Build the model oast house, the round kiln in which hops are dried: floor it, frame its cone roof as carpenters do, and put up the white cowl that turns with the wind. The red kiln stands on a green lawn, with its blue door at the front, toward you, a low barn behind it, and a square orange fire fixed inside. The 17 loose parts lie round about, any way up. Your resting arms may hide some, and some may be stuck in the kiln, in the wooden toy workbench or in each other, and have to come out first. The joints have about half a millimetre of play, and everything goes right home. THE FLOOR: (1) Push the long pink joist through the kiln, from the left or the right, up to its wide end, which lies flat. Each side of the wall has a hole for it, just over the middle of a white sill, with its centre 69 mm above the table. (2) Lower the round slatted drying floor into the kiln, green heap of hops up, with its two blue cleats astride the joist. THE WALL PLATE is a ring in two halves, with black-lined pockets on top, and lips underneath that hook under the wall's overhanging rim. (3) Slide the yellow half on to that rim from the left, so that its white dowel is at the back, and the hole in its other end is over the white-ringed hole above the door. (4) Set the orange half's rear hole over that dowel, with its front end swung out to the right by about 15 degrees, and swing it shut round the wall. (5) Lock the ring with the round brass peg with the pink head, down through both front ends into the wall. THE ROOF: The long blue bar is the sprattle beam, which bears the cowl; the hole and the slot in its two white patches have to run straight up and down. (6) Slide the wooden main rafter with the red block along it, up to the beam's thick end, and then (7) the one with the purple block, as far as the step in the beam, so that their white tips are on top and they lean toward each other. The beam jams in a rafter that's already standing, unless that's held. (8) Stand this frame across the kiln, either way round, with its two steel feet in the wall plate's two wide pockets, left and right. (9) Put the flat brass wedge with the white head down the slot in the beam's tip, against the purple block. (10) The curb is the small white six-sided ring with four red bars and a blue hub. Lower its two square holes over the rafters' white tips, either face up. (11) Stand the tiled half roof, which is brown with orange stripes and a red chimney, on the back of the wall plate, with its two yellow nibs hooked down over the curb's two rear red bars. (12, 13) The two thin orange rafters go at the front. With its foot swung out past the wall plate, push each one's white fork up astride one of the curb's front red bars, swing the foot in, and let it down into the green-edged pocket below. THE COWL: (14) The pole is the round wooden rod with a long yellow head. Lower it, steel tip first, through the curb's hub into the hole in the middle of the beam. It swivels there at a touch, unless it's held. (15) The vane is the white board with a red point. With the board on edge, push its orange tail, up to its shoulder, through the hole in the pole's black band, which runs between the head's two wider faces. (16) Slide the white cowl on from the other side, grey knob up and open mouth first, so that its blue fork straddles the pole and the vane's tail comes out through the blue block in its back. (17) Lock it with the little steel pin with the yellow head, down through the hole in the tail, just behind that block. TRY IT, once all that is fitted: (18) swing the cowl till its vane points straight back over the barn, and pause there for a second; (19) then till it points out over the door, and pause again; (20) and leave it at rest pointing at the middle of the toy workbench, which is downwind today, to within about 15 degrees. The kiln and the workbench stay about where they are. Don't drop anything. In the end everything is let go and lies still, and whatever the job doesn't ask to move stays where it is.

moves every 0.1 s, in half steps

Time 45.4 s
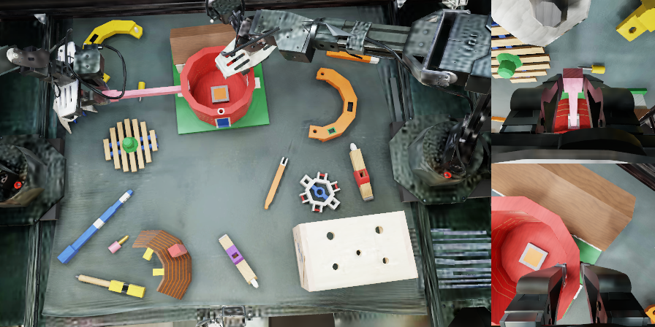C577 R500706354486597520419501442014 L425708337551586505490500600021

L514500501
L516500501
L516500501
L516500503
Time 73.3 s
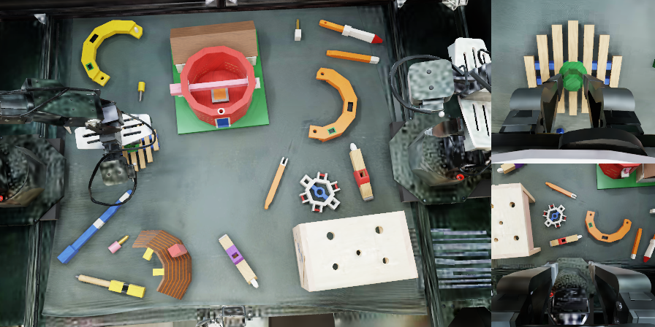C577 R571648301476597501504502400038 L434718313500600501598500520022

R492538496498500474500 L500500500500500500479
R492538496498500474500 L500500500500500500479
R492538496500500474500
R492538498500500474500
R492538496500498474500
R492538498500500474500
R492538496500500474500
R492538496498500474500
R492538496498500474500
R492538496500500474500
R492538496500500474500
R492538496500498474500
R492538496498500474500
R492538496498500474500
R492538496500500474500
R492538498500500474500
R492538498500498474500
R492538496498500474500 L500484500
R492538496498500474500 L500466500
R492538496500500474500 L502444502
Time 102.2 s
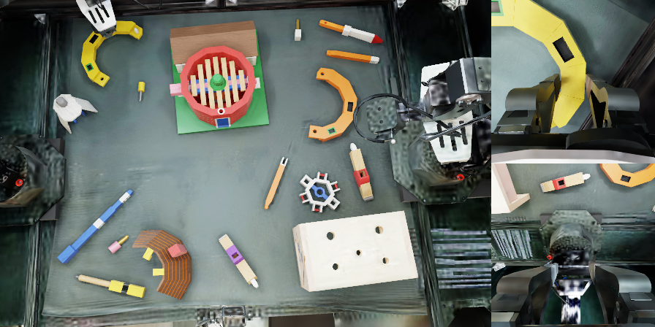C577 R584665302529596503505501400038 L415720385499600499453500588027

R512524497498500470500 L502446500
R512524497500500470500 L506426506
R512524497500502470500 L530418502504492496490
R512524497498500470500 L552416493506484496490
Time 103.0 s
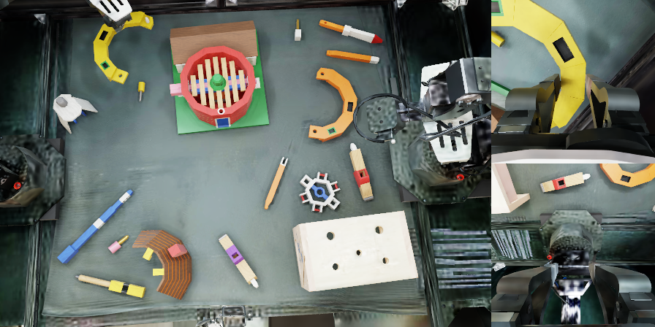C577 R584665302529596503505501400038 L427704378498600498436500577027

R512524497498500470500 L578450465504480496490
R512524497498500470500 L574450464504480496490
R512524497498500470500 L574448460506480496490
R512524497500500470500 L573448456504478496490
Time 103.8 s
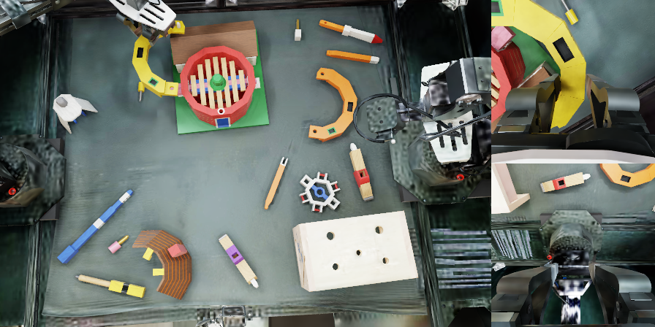C577 R584665302529596503505501400038 L448694363498600498416499554027

R512524497500500470500 L563448444506480494490
R512524497500500470500 L560448441504480494490
R512524497498500470500 L555450445504482494490
R512524497498502470500 L540458462504488496490
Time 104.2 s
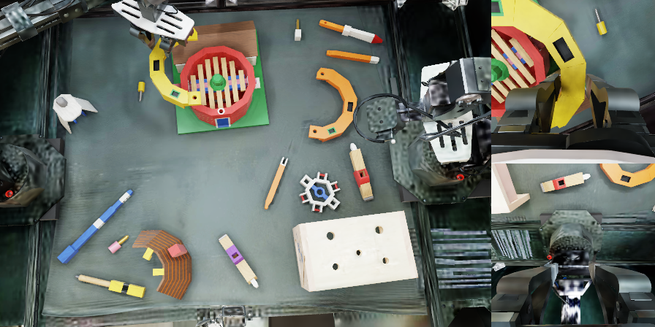C577 R584665302529596503505501400038 L457689353498600499410499543027

R512524497500502470500 L533476476504492494490
R512524497500500470500 L533490480504494494490
R512524497500500470500 L531502488504498496490
R512524497498500470500 L528510494
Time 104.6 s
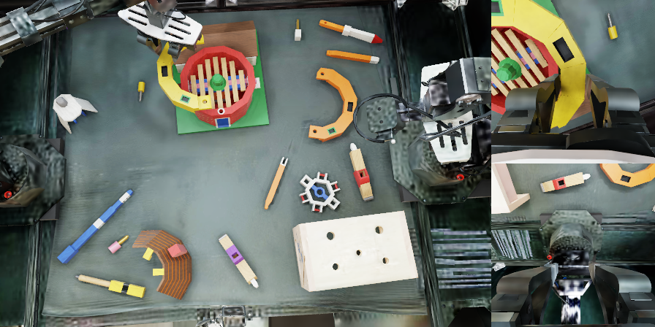C577 R584665302529596503505501400038 L460689350499600499408499539028

R512524497498502470500 L524514497
R512524497498500470500 L518506501
R512524497500500470500 L516502499
R512524497500502470500 L516502499
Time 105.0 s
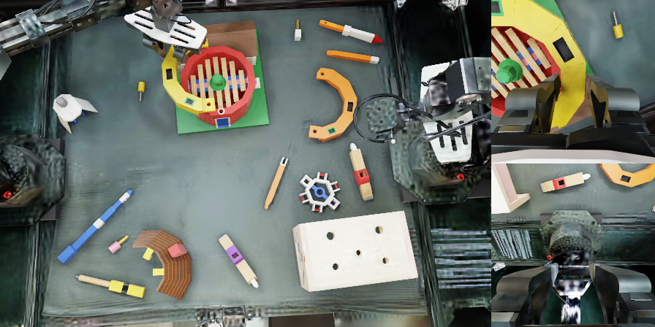C577 R584665302529596503505501400038 L462692351499600499408499539028

R512524497500500470500 L516504499
R512524497498500470500 L518508499
R512524497498500470500 L518508499
R512524497500502470500 L514502499
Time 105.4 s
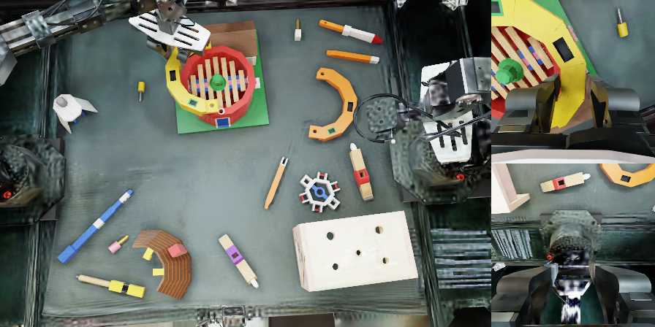C577 R584665302529596503505501400038 L463694351499600499408499539028

R512524497500502470500 L510496499
R512524497498500470500 L510492497
R512524497498500470500 L510492497
R512524497498500470500 L510492497
R512524497500500470500 L508492498
R512524497500500470500 L508492498
R512524497498500470500 L508494498
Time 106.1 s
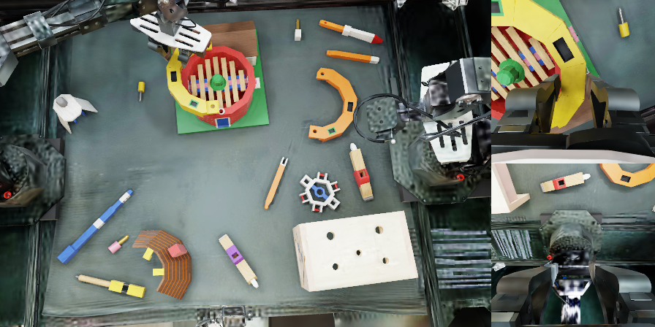C577 R584665302529596503505501400038 L464695351499600500408499539028

R512524497498502470500 L508492500
R512524497500502470500 L506494498
R512524497500502470500 L506494498
R512524497500500470500 L508492498
R512524497498500470500 L508492498
R512524497498500470500 L506494498
R512524497498500470500 L506494498
R512524497500500470500 L506492500
R512524497500500470500 L506492500
R512524497498500470500 L508492498
R512524497498502470500 L508490494500500498490
R512524497500502470500 L508488494
R512524497500502470500 L508488494
R512524497500500470500 L508488496
R512524497498500470500 L508488496
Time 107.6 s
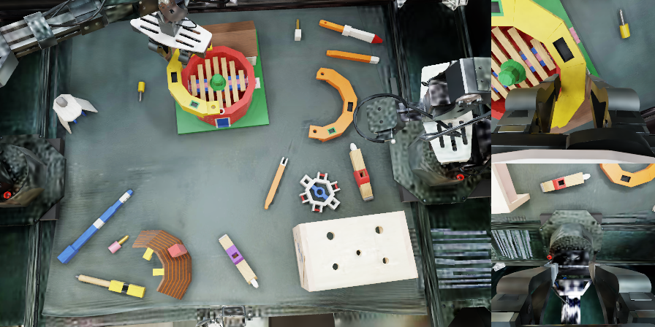C577 R584665302529596503505501400038 L464694350499600499408499539028

R512524497498500470500 L508488496
R512524497498500470500 L508488498
R512524497500500470500 L508488498
R512524497500502470500 L508488498
R512524497498500470500 L506490498
R512524497498500470500 L506490498
R512524497498500470500 L506490500
R512524497500502470500 L506490500
R512524497500502470500 L504492498
R512524497500500470500 L504492498
R512524497498500470500 L506492498
R512524497498500470500 L504492498
R512524497498500470500 L504492498
R512524497500500470500 L504492498
R512524497500502470500 L504492500
R512524497498500470500 L506492498
R512524497498500470500 L504492498
R512524497500502470500 L504492498
R512524497500502470500 L504496498
R512524497498500470500 L506502496
R512524497498500470500 L504502498
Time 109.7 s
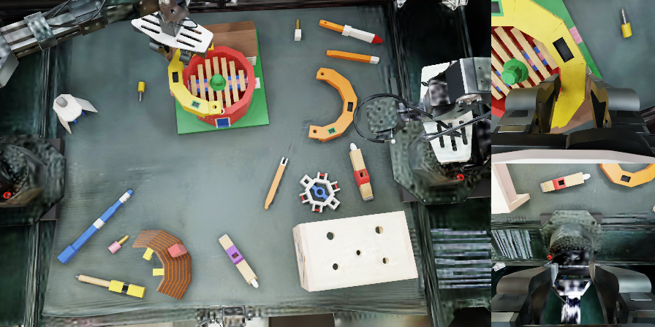C577 R584665302529596503505501400038 L465694350499600500408500539028

R512524497498500470500
R512524497500500470500
R512524497500502470500
R512524497498500470500 L498508498
R512524497498500470500 L498514498
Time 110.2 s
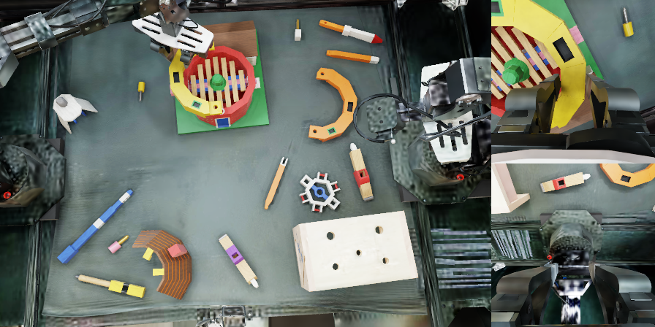C577 R584665302529596503505501400038 L465694350500600500408500539028

R512524497498500470500 L498518498
R512524497500502470500 L498518498
R512524497500502470500 L500520498
R512524497500500470500 L498520498
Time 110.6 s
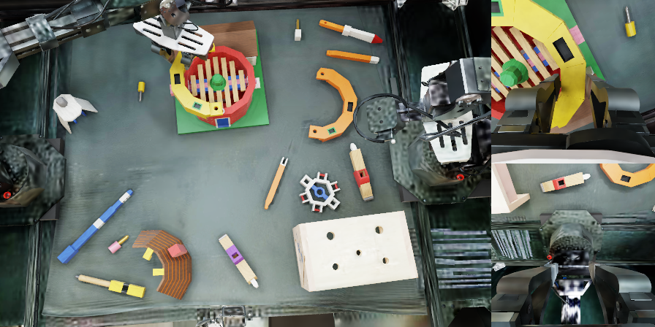C577 R584665302529596503505501400038 L465696350501600500408500539028

R512524497498500470500 L498516498
R512524497498500470500 L498510498
R512524497498500470500 L502508496
R512524497500500470500 L506506498
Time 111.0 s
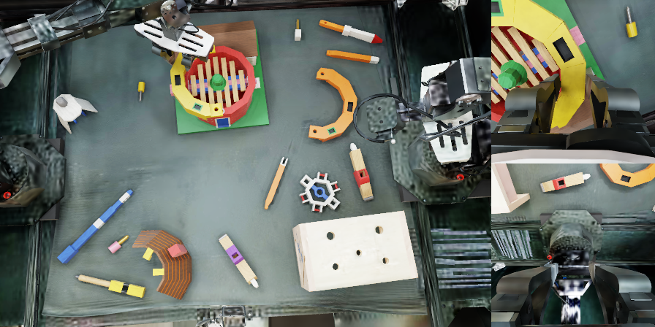C577 R584665302529596503505501400038 L465698350500600500408500539028

R512524497500502470500 L510504497
R512524497498500470500 L514500501
R512524497498500470500 L516498501
R512524497500502470500 L516498499
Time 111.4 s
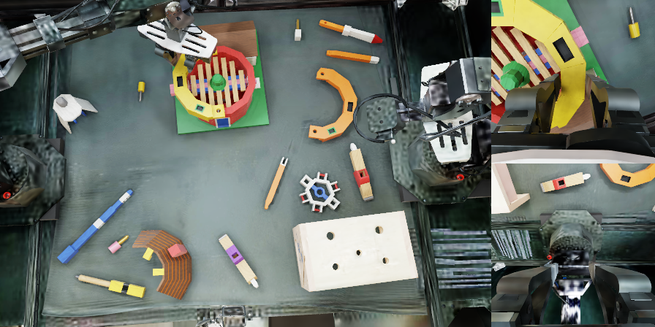C577 R584665302529596503505501400038 L466698350499600500408499539028

R512524497500502470500 L518498499
R512524497498500470500 L520498499
R512524497498500470500 L524496497
R512524497498500470500 L528496498
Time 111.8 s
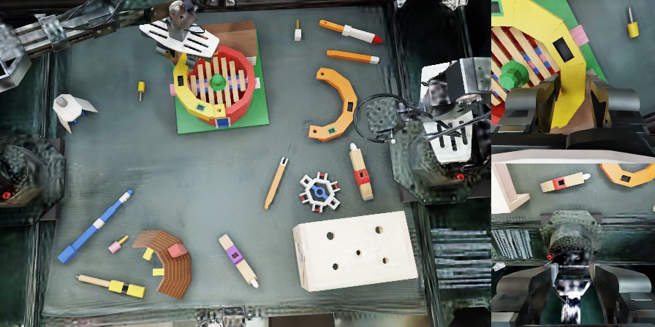C577 R584665302529596503505501400038 L467699350497600499408498539028

R512524497500500470500 L526496496500500494490
R512524497500502470500 L524496495500500494490
R512524497498500470500 L522496495502500494490
R512524497498500470500 L522494495502500494490
R512524497498500470500 L520494497502500494490
R512524497500502470500 L522494495502500494490
R512524497500502470500 L520494497502500494490
R512524497500500470500 L520494497502500494490
R512524497498500470500 L522494495502500494490
R512524497498500470500 L520494497502500494490
R512524497498500470500 L520494497502500494490
R512524497500500470500 L522494495502500494490
R512524497500500470500 L522494495502500494490
R512524497498500470500 L520494497502500494490
R512524497498502470500 L520494497502500494490
R512524497500502470500 L516494497
R512524497500500470500 L512496497
R512524497500500470500 L510494497502498494490
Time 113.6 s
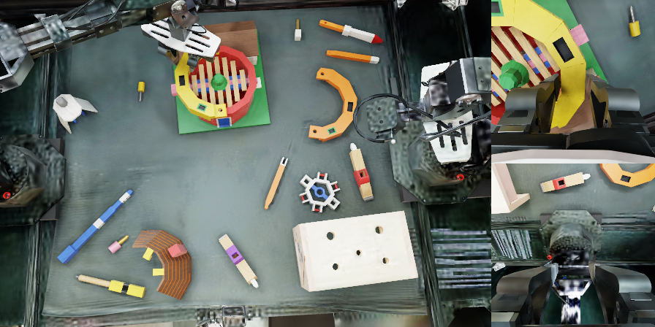C577 R584665302529596503505501400038 L467699350497600499408498539028

R512524497498500470500 L506496498
R512524497498502470500 L506496498
R512524497500502470500 L506496498
R512524497500500470500 L498494498
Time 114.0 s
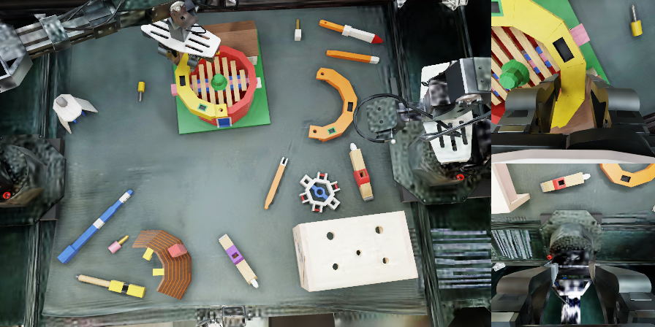C577 R584665302529596503505501400038 L467699350499600500408499539028

R512524497500500470500 L490494497
R512524497498500470500 L486490497
R512524497498502470500 L486488497
R512524497500502470500 L492480498
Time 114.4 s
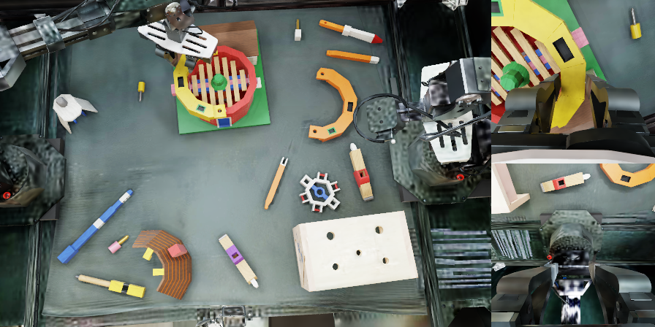C577 R584665302529596503505501400038 L467698349500600500408500538028

R512524497500500470500 L494478500
R512524497500500470500 L496474500
R512524497498500470500 L498470502
R512524497498502470500 L498468504
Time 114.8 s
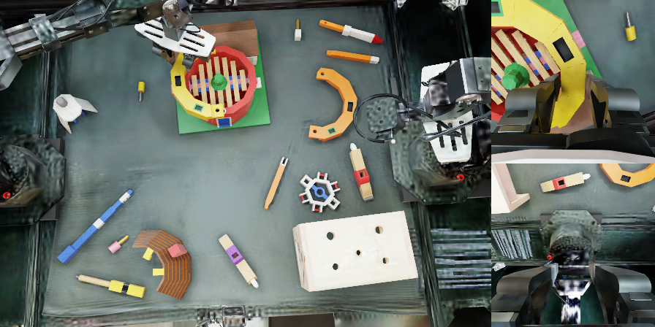C577 R584665302529596503505501400038 L465695349499600499408499538028

R512524497498500470500 L498466504
R512524497500500470500 L498470504
R512524497500500470500 L498476504
R512524497500500470500 L502488504
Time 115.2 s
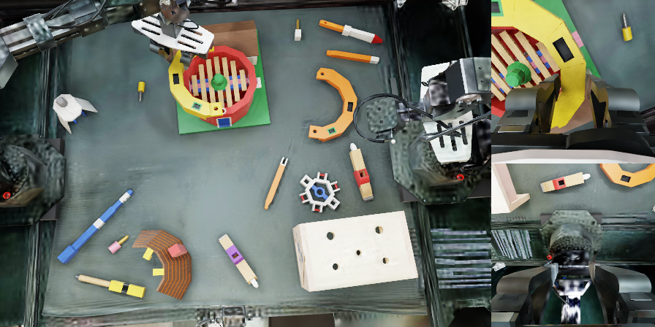C577 R584665302529596503505501400038 L465693348499600499408499538028

R512524497498502470500 L504498506
R512524497498500470500 L508500504
R512524497500500470500 L504500504
R512524497500502470500 L504500504
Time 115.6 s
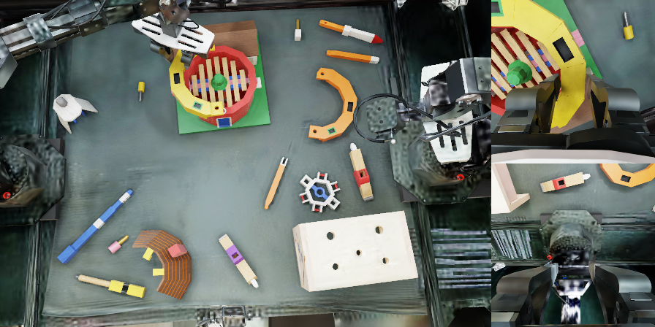C577 R584665302529596503505501400038 L465692349500600500408500538028

R512524497498500470500
R512524497498500470500
R512524497498500470500
R512524497500502470500
R512524497500502470500
R512524497500500470500
R512524497498500470500
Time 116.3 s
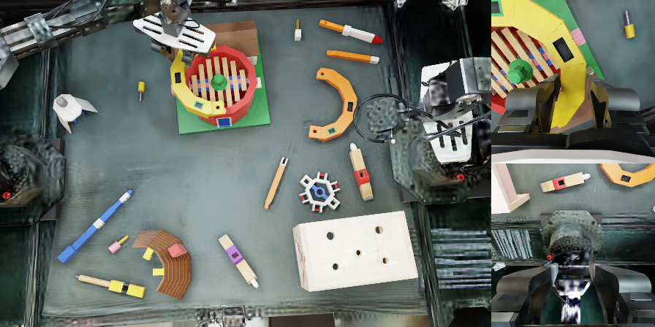C577 R584665302529596503505501400038 L466692349500600500408500538028

R512524497498500470500
R512524497498500470500
R512524497500500470500
R512524497500502470500
R512524497498500470500
R512524497498500470500
R512524497500502470500
R512524497500502470500
R512524497498500470500 L498500502
R512524497498500470500 L498500504500502498490
R512524497500500470500
R512524497500500470500 L496500502
R512524497498500470500 L496500500
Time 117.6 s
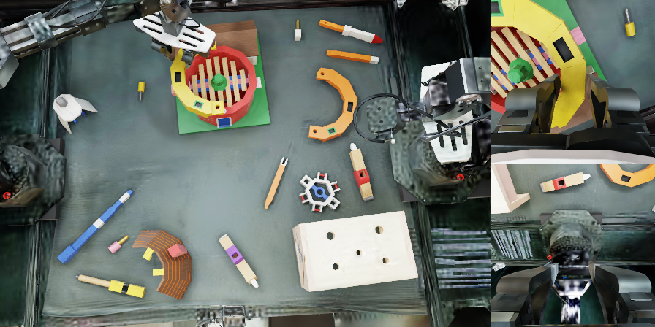C577 R584665302529596503505501400038 L466692349501600500408501539028

R512524497498500470500
R512524497498500470500 L496500500
R512524497500502470500
R512524497500502470500 L494500500
R512524497500500470500 L496500500
R512524497498500470500 L496498500
R512524497498500470500
R512524497498500470500
R512524497500500470500 L496498500
R512524497500500470500 L496498500
R512524497498500470500
R512524497498502470500
R512524497500502470500
R512524497500500470500
R512524497500500470500
R512524497498500470500
R512524497498502470500
R512524497500502470500
R512524497500502470500
R512524497500500470500
R512524497498500470500
R512524497498500470500
R512524497498500470500
R512524497500500470500
R512524497500502470500
R512524497498500470500
R512524497498500470500
R512524497498500470500
R512524497500502470500
R512524497500502470500
R512524497500500470500
R512524497498500470500
R512524497498500470500
R512524497498500470500
R512524497500500470500
R512524497500502470500
R512524497498500470500
R512524497498500470500
R512524497500502470500
R512524497500502470500
R512524497498500470500
R512524497498500470500
R512524497498500470500
R512524497500500470500
R512524497500502470500
R512524497498500470500
R512524497498500470500
R512524497500502470500
R512524497500502470500
R512524497500500470500
R512524497498500470500
R512524497498500470500
R512524497498500470500
R512524497500500470500
R512524497500502470500
R512524497498500470500
R512524497498500470500
R512524497500502470500
R512524497500502470500
R512524497498500470500
R512524497498500470500
R512524497498500470500
R512524497500500470500
R512524497500500470500
R512524497498500470500
R512524497498502470500 L498504502
R512524497500502470500 L496508502
R512524497500500470500 L498506502
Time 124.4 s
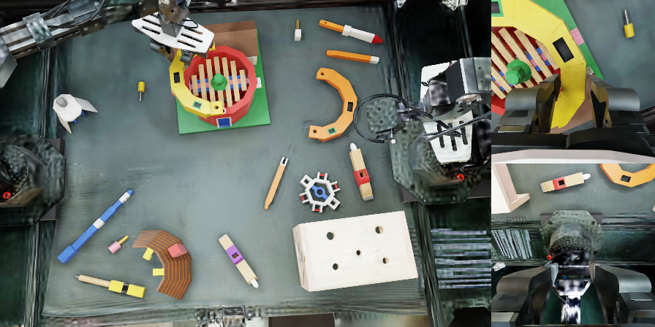C577 R584665302529596503505501400038 L465693349501600500408501539028

R512524497500500470500
R512524497498500470500
R512524497498502470500
R512524497500502470500
R512524497500500470500
R512524497500500470500
R512524497498500470500
R512524497498500470500
R512524497498500470500
R512524497500500470500
R512524497500500470500
R512524497498500470500
R512524497498502470500
R512524497500502470500
R512524497500502470500 L498506500
R512524497500500470500 L498512500500500502490
R512524497498500470500 L500510500
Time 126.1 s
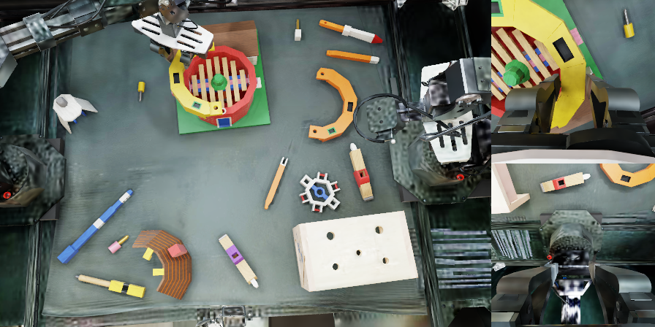C577 R584665302529596503505501400038 L465694349501600500408500539028

R512524497498500470500 L500508500
R512524497498500470500 L500508498
R512524497500500470500 L500508498
R512524497500502470500 L500514500
R512524497498500470500 L500520500
R512524497498500470500 L500524500
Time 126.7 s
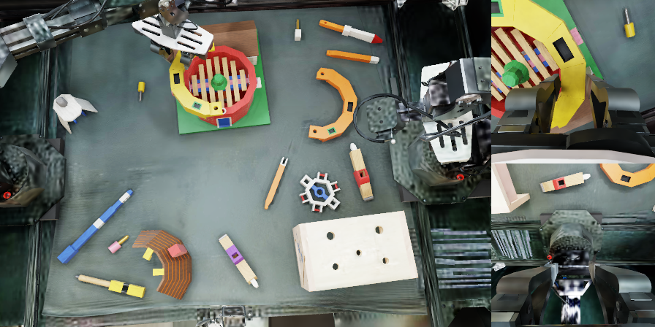C577 R584665302529596503505501400038 L465695350501600500408501539028

R512524497498500470500 L498526498
R512524497500502470500 L500526500
R512524497500502470500 L500526500
R512524497500500470500 L500522500
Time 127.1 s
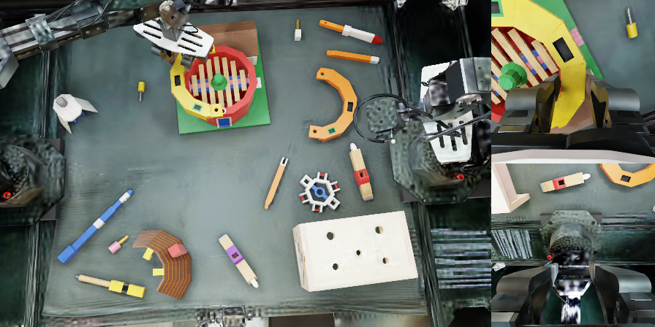C577 R584665302529596503505501400038 L465697350501600500408501539028

R512524497498500470500 L500516500
R512524497498500470500 L504512498
R512524497498500470500 L506512498
R512524497500500470500 L510510499
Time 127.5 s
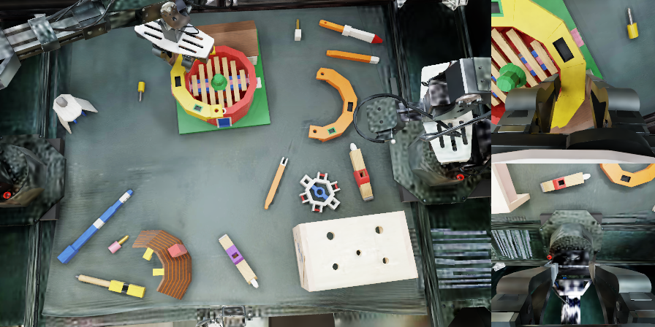C577 R584665302529596503505501400038 L465698350501600500408500539028

R512524497500502470500 L516506501
R512524497498500470500 L520504499
R512524497498500470500 L520504499
R512524497500502470500 L520504497
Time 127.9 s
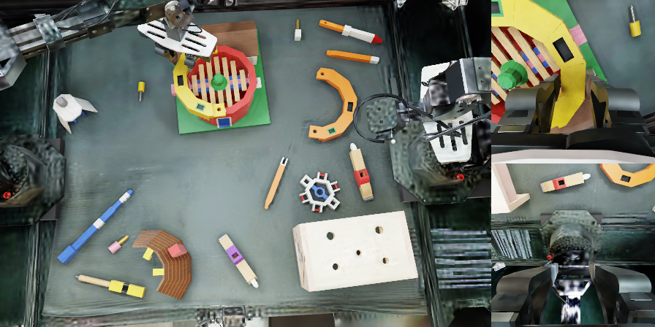C577 R584665302529596503505501400038 L466699350500600500408500539028

R512524497500502470500 L522504495
R512524497500500470500 L522502495
R512524497500500470500 L524502495
R512524497498500470500 L522500495
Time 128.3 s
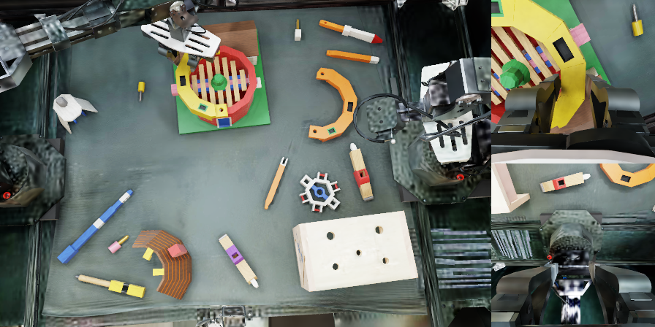C577 R584665302529596503505501400038 L468699350499600499408499539028

R512524497498500470500 L518498495
R512524497498500470500 L518498495
R512524497500500470500 L518500495
R512524497500502470500 L518498495
R512524497498500470500 L518500495
R512524497498500470500 L518500495
R512524497500502470500 L518500495
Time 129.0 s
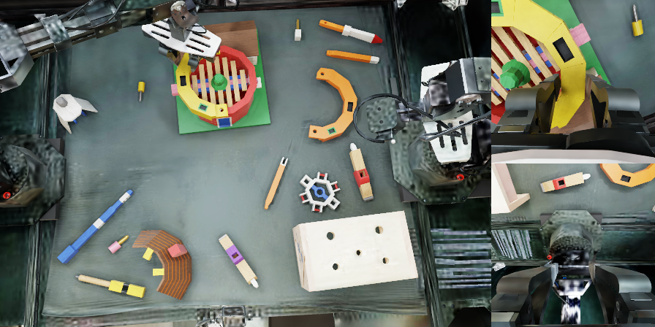C577 R584665302529596503505501400038 L468699350498600499408499539028

R512524497500502470500 L516498495
R512524497498500470500 L516498495
R512524497498500470500 L516498495
R512524497500500470500 L516498495
R512524497500500470500 L516498495
R512524497498500470500 L516498495
R512524497498500470500 L516498495
R512524497498500470500 L516498495
R512524497500500470500 L516498495
R512524497500502470500 L512498495
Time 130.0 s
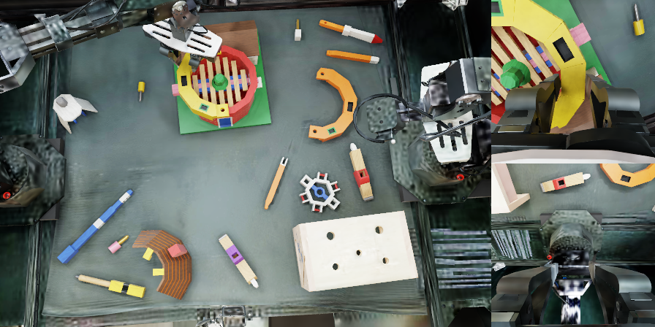C577 R584665302529596503505501400038 L469699350499600500408499539028

R512524497498500470500 L512498495
R512524497498500470500 L508498496
R512524497500502470500 L506500496
R512524497500502470500 L506500496
R512524497498500470500 L506498498
R512524497498500470500 L506498496
R512524495498500470500 L508498496
R512524497500500470500 L506500496
R512524497500500470500 L506500496
R512524497500500470500 L506498496
R512524497498500470500 L506498496
R512524497498500470500 L502500498
R512524497498502470500 L500502500
R512524497500500470500 L498502500500500500514
R512524497500500470500 L500500500500500500512
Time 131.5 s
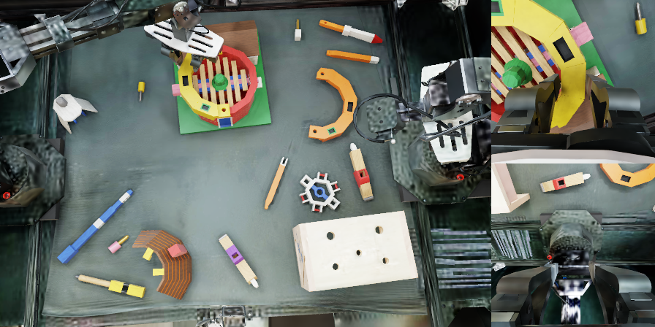C577 R584665302529596503505501400038 L470699350499600500408499539033

R512524497500500470500 L500502498500500500510
R512524497498500470500 L492502502
R512524497498500470500 L492502502
R512524497498500470500 L492502502
R512524497500500470500 L492502502
R512524497500502470500 L492502502
R512524497498500470500 L492502502
R512524497498500470500 L492502502
R512524497500502470500 L492502502
R512524497500502470500 L494502502
R512524497498500470500 L494502502
R512524497498500470500 L494502500
R512524497498500470500 L494502500
R512524497500500470500 L496502502
R512524497500502470500 L496502502
R512524497498500470500 L496502502
R512524497498500470500 L496502502
R512524497498500470500 L496502502
R512524497500502470500
R512524497500502470500
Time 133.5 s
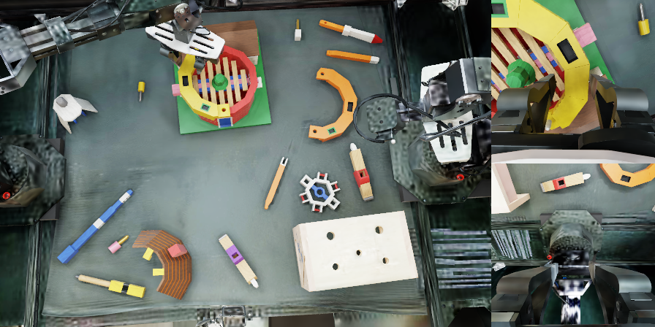C577 R584665302529596503505501400038 L470699350499600500408499539038

R512524497500500470500
R512524497498500470500
R512524497498500470500
R504536496499500456500 L500482502
R494548496499500442500 L500466502
R490558495500500432500 L500440500
R492560496502502430500 L504422500502502498500
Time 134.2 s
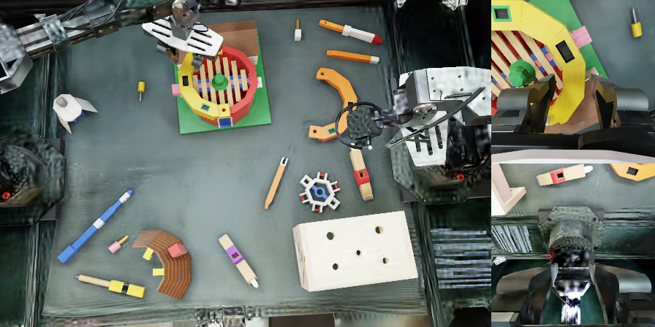C577 R581669301545589503505501400038 L469694349498600499408498539038

R498556496502502436500 L495422478502510498500
R504552496502500440500 L486432457502520498500
R508548496499500444500 L485440445500524496500
R512546497499500444500 L480450435500526498500
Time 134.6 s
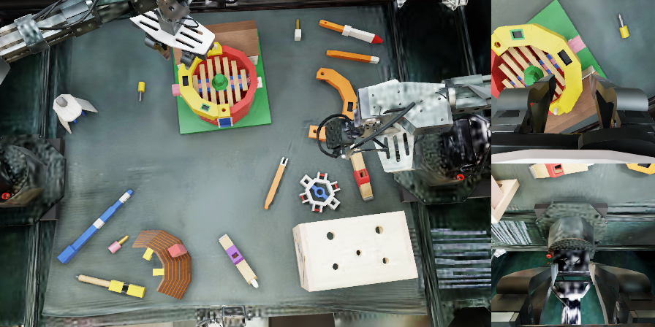C577 R577675301561580504505501400038 L466682343499600500412499548038

R514546495501502444500 L474456432500526500500
R516544495501502444500 L472458434500524500500
R514530495500500460500 L468460436500526500500
R512516497499500476500 L464464436500526500500
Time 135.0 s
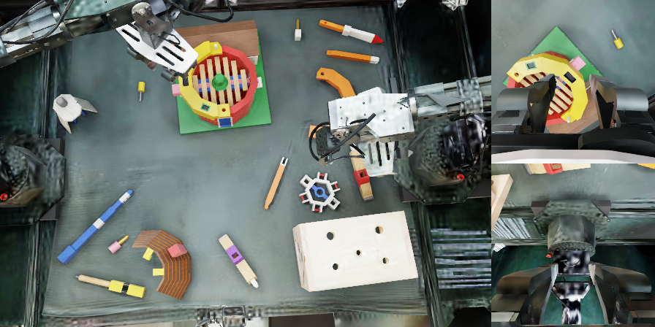C577 R576679301570572504505501400038 L460674333500600501420500561038

R508510496499500486500 L463468440498526502500
R506506496499502490500 L461468440498526502500
R504502496498502492500 L456470437498528502500
R504502496498500492500 L455474439500526502500
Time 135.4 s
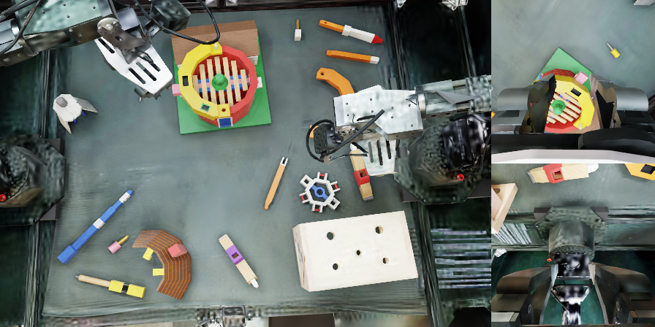C577 R574678301563577504505501400038 L452667323501600501431500572038

R504504494498500492500 L453478439500528502500
R506504496498500492500 L449480441500528502500
R506504496498502492500 L449482445498528502500
R504506496498502492500 L447484449498528504500
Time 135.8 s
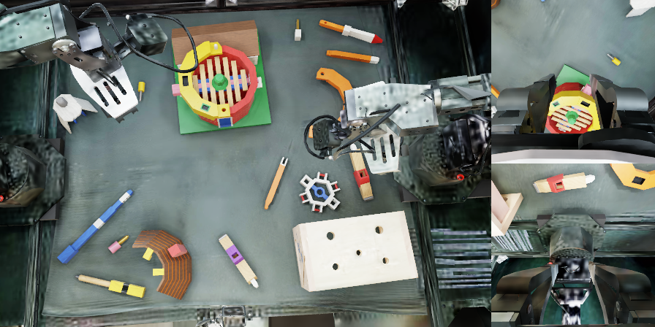C577 R572676301557582504505501400038 L444663315502600501442500582038

R504506496498500492500 L443488449498530504500
R504506494499500490500 L445492449498528504500
R504506496499500490500 L441494450500530504500
R504506496498502492500 L437498452500530504500
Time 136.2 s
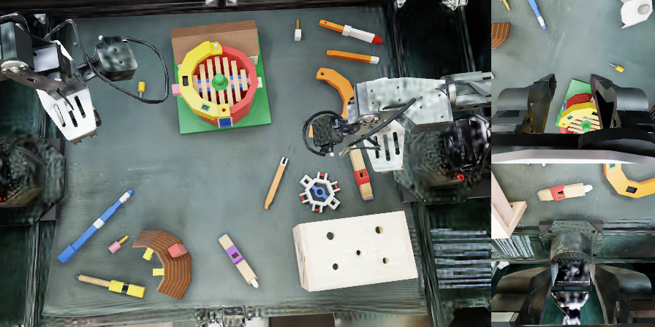C577 R570673301548588503505501400038 L432659306502600501459500591038

R504508496499500490500 L440500458500530504500
R504508496499500490500 L438504462500530506500
R504506496499500490500 L434506462500532506500
R504508496499502490500 L440508466498528506500
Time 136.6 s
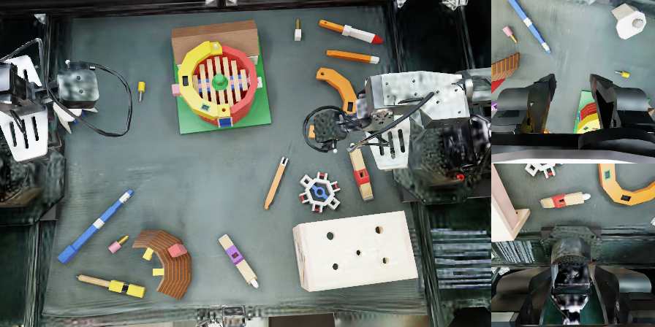C577 R568671301540592503505501400038 L420658299503600501476500597038

R504510496499500490500 L440512470500530506500
R502510496499500490500 L434516472500532506500
R504510496499500490500 L441516475500528506500
R504510496499500490500 L469512484500516506500
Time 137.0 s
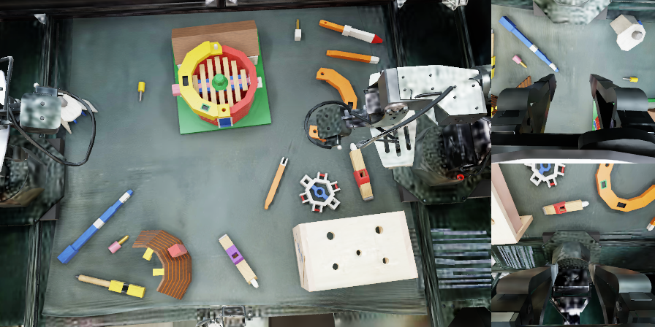C577 R567668301533594503505501400038 L409658295504600501491499600038

R500508496496500492500 L492510492500508506500
R500506496496500494500 L504508496500504506500
R500506496498500494500 L506508496500502508500
R500508496498500492500 L506508496500502508500
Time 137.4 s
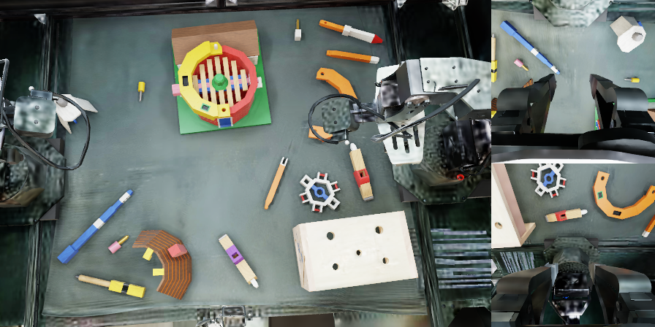C577 R565664301522597502505501400038 L407659295504600501494499600038

R498508496498500492500 L506508496500502508500
R498510496496500492500 L508508496500502506500
R500510496496500492500 L508508496500502506500
R500510496498500492500 L508508498500502506500
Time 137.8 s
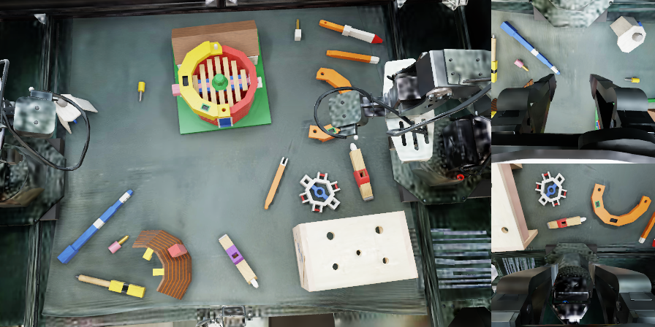C577 R564660301513599502505501400038 L407659295504600501494499600038

R498512496499500490500 L508508496498502506500
R498512496499500490500 L506508498500500508500
R498514496497500490500 L508508496500500506500
R498516496497500488500 L508508496500500506500
